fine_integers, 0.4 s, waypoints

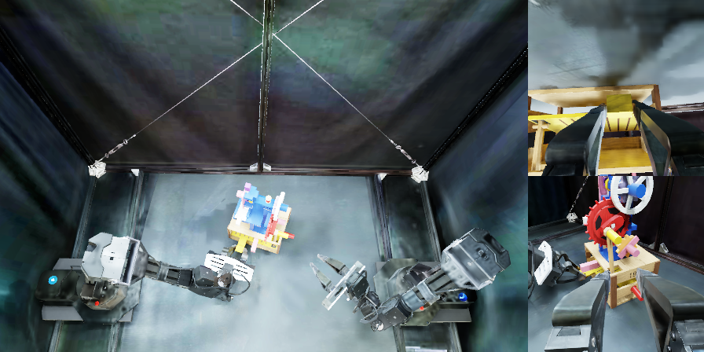R 48 -160 196, 70 72 -3, 72 -69 3, 25. L 126 64 36, 67 -22 -71, 31 95 -1, 24. Camera -214 21 1231, 45 -3 -89, 0 -100 3
4843,-16011,19578,-17728,-7823,-17484,2477,12591,6385,3640,3707,23362,-1609,2396

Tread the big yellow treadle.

4860,-16008,19561,-17730,-7818,-17484,2596,12627,6569,2476,3668,23430,-1500,1874
